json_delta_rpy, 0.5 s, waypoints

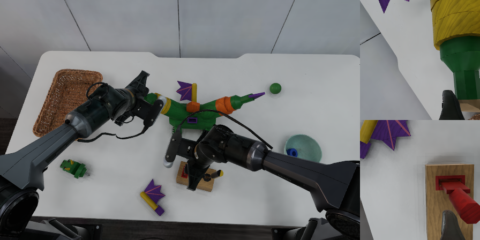R 200 -15 150, 6 22 -97, 96 -27 0, 36. L 389 141 215, 56 -11 -82, -68 51 -53, 42. Camera -3 -1 855, 44 3 -90, 1 -100 -3

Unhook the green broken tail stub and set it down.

{"right": {"position": {"x": -1.2, "y": -0.8, "z": -0.2}, "rotation": {"roll": 0.0, "pitch": 0.0, "yaw": 0.5}}, "left": {"position": {"x": 2.6, "y": 3.1, "z": 1.7}, "rotation": {"roll": 0.1, "pitch": -0.2, "yaw": 0.4}}}
